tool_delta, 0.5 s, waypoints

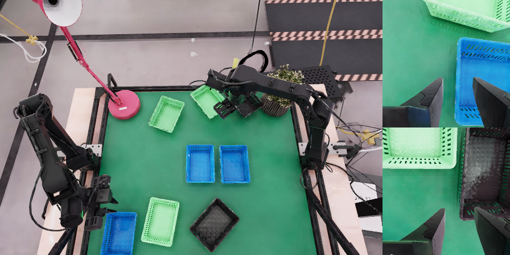R 152 870 473, 10 97 21, 78 -21 59, 26. L -305 899 82, 52 84 -16, 2 -20 -98, 26. Camera 1005, -3 92 40, 100 3 0

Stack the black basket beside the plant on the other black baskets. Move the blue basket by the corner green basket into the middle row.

R507505501500499503501 L492505497497499504501
